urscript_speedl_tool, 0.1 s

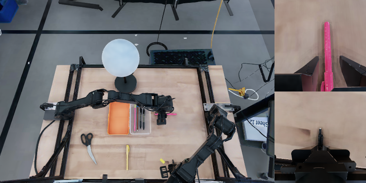R 203 1021 -5, 3 100 4, 99 -4 17, 12. L 170 1005 310, 54 84 -1, -2 0 -100, 30. Camera 1033, -1 91 41, 100 1 0

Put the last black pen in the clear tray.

speedl(in_tool([0.018, 0.005, -0.185, 0.00, 0.00, 0.00]), a=5) # right
rq_move(255) # right
speedl(in_tool([0.031, 0.031, -0.235, -0.07, -0.06, 0.22]), a=5) # left
rq_move(159) # left
